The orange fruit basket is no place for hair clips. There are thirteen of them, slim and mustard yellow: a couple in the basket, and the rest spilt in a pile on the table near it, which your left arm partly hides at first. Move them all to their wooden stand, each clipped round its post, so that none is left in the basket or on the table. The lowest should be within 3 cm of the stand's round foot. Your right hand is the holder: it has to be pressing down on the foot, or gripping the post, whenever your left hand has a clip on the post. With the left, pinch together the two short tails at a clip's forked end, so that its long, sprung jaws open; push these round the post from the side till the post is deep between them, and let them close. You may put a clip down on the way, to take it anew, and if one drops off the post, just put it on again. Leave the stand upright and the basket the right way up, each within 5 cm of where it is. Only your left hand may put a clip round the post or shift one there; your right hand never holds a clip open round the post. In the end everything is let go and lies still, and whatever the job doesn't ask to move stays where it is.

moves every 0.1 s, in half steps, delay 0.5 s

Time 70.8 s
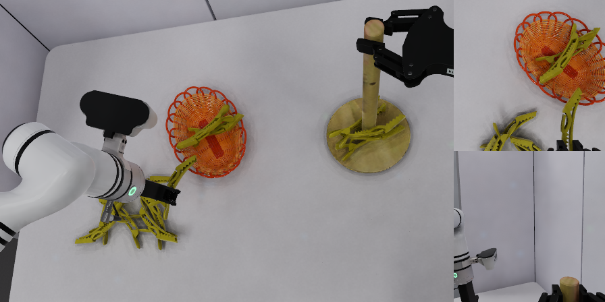C567 R508636330409509541541500591021e573626245 L432700304506599514593500464012e398608250

L572510497502508500490
L570514497500510500490
L570518499500510498490
L566526499500510498490
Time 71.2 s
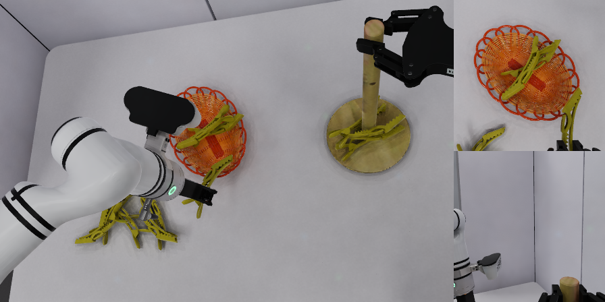C567 R508636330409509541541500591021e573626245 L446700304507599514590499457012e404610254

L564532500502510500490
L550538500502508500490
L538542497500508498490
L516534498
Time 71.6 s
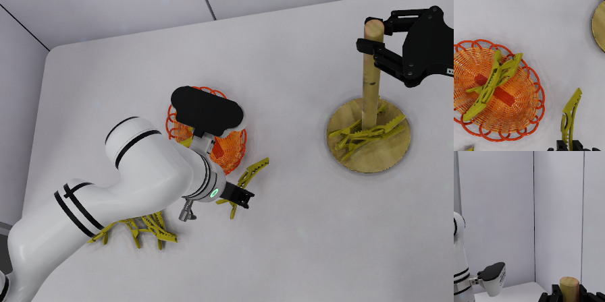C567 R508636330409509541541500591021e573626245 L460703303508599514588500452012e414614258

L508522499e513516488
L502514502e509514491
L502514498
L502508500500500500516
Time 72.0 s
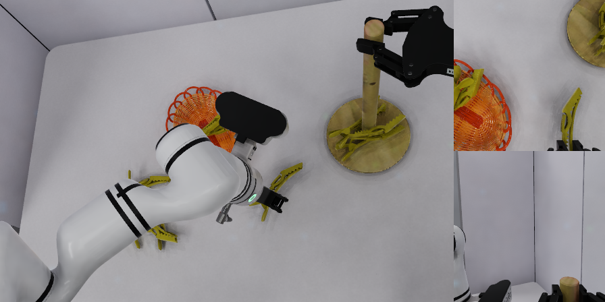C567 R508636330409509541541500591021e573626245 L471710303509599514584500446012e422618259

L502504500502500500516
L500502500502500500512
hold
L493486493505508493531
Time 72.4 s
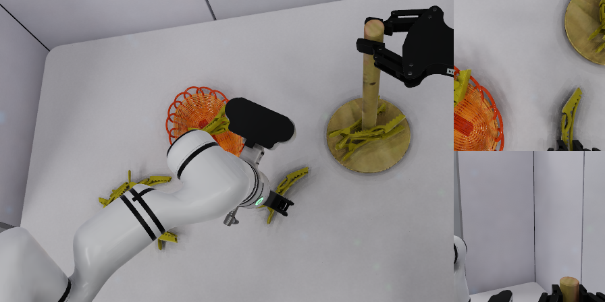C567 R508636330409509541541500591021e573626245 L472714303509599513584499445012e425620258

L486472486510514487531
L467472480516516486519
L460476475518518484500
L458476473520518483500
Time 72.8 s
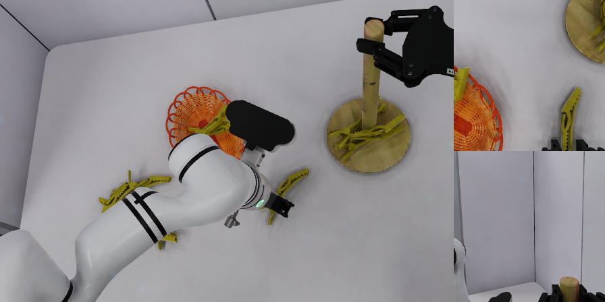C567 R508636330409509541541500591021e573626245 L472715303509599514584500445026e426621258

L458476473520516483500
L462476471520516485500
L460476471520516485500
L473488481511508491500
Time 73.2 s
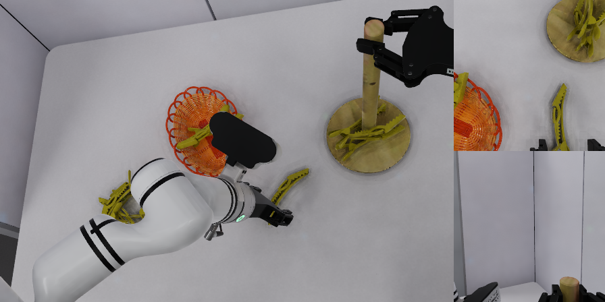C567 R508636330409509541541500591021e573626245 L471710300522595521576497435057e412621249

L483498494
hold
hold
hold
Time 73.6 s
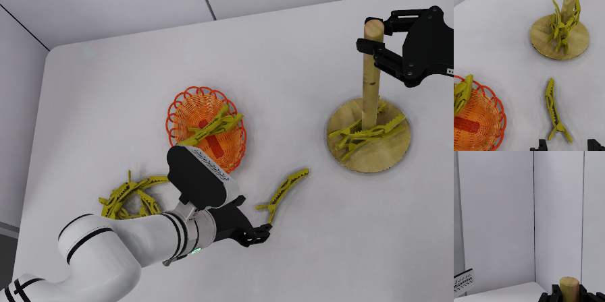C567 R508636330409509541541500591021e573626245 L464704294537587531565500424057e397618235

hold
hold
hold
hold
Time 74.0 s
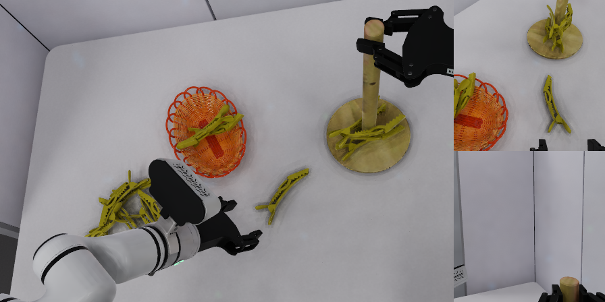C567 R508636330409509541541500591021e573626245 L462703293540586533564500423057e393616230

L511518509498500500494
L520534516496498502494
L528536516
L528534516496500502500
L520530514
L517522510
L511520505
L509516507
L507508505500500500460
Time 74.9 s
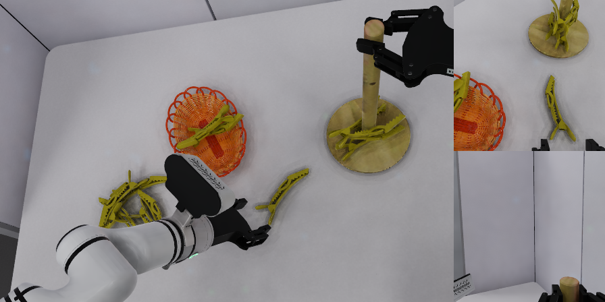C567 R508636330409509541541500591021e573626245 L465709296538587532565499424052e397620233

L504504501500500500460
L502502500500500500472
L500502500500500500488
L500502500500500500488
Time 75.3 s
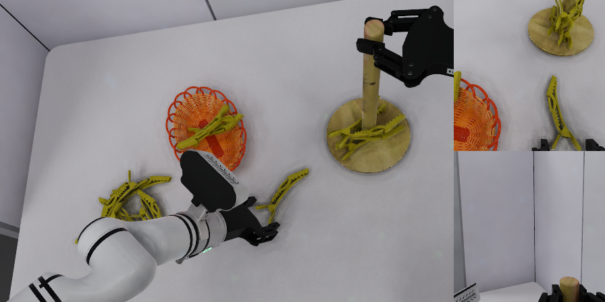C567 R508636330409509541541500591021e573626245 L467714297537587531565499424052e401622236

L498502500500500502488
L500494500
L500484498
L500468502
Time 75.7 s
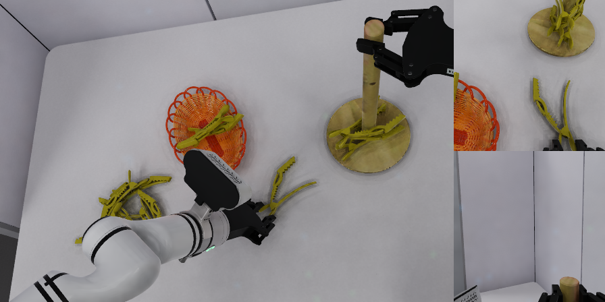C567 R508636330409509541541500591021e573626245 L468715298538587531565499424023e402623237

L497456504
L496472502e493498493
L494492503e499504492
L498502496
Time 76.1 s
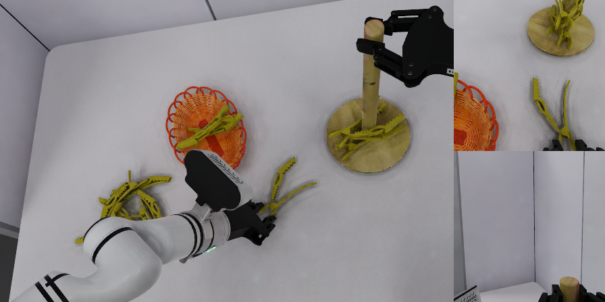C567 R508636330409509541541500591021e573626245 L469714297537588531565499424023e402622237

hold
hold
L523468509500502500490
L543438519502504500490
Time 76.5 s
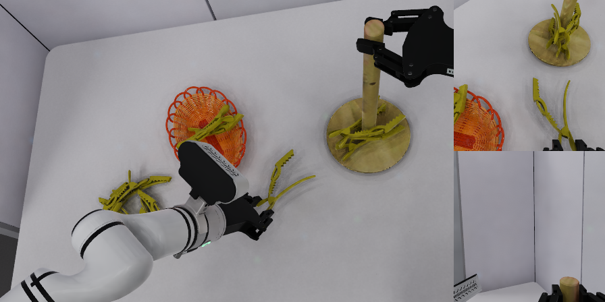C567 R508636330409509541541500591021e573626245 L468708298537587531565500424023e400621237

L556436531506506497490
L552456526
L554474525502504502490
L554482529504506501490
L550490530502506500490
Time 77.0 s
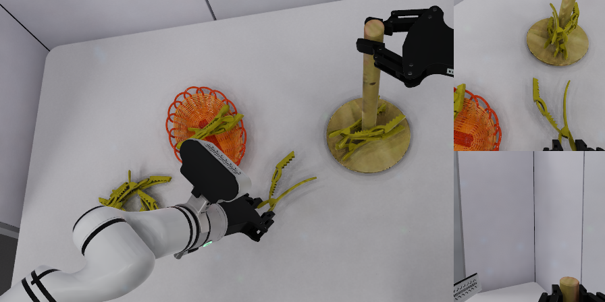C567 R508636330409509541541500591021e573626245 L471704299537588530565499424023e401621238

L549494532e548510526
L555496535e556510527
L561500536
L557498535
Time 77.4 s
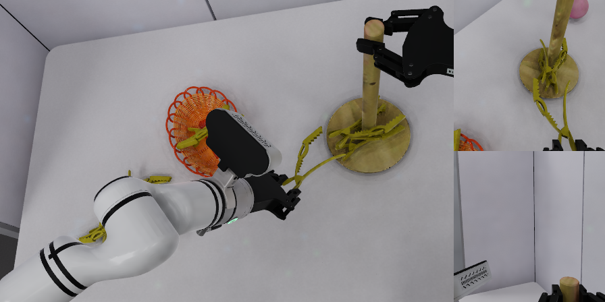C567 R508636330409509541541500591021e573626245 L482696304538587531563500422023e407620247

L552496532
L539496523
L533496518
L522498513
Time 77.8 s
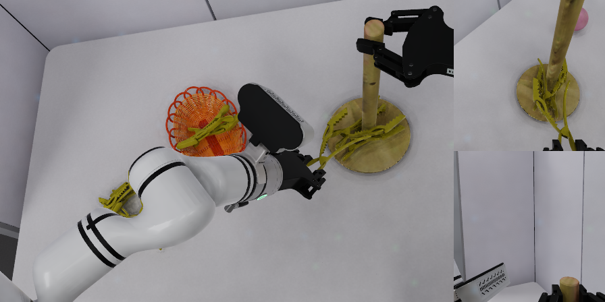C567 R508636330409509541541500591021e573626245 L491695311538587531562501421023e417621253

L517498510
L509498507502500500514
L504498503502500500514
L500498502500500500511
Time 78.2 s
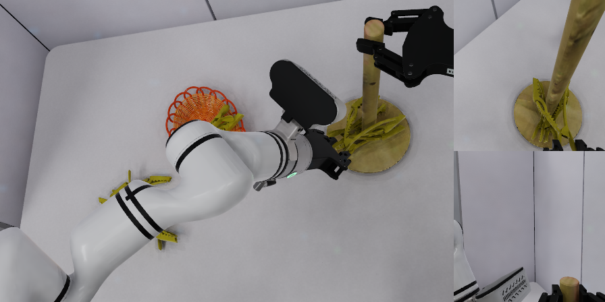C567 R508636330409509541541500591021e573626245 L500695317539587531561501421023e426620259

hold
hold
hold
hold
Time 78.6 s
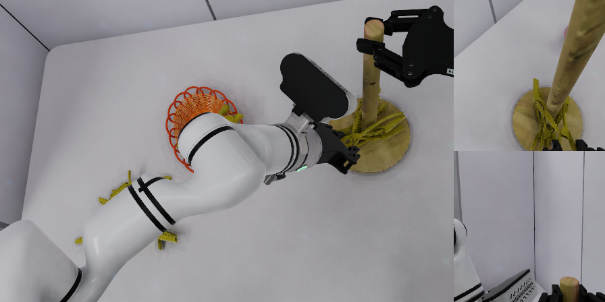C567 R508636330409509541541500591021e573626245 L503695319539587531561501421025e429619260

L491492495500500500509
L482482488500500500509
L469472480500500500506
L460464475
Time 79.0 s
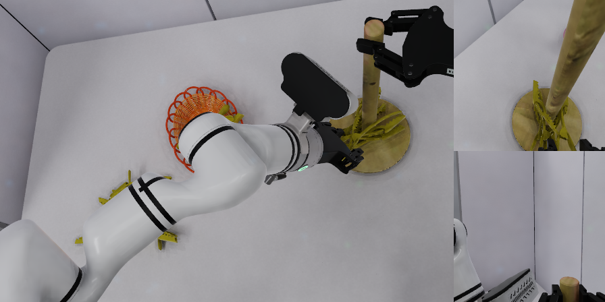C567 R508636330409509541541500591021e573626245 L503695319539587531561501421036e428619260

L472478485
L488496498
hold
hold
hold
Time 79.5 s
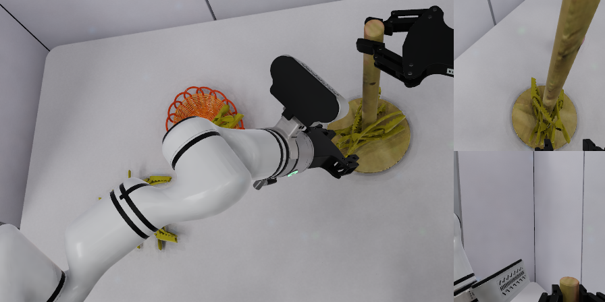C567 R508636330409509541541500591021e573626245 L500690315540586531560501420044e424619259

L472500489505510507483
L443500483510522515483
L427504481511524519489
L427502483512522519500
L429502481511522519500
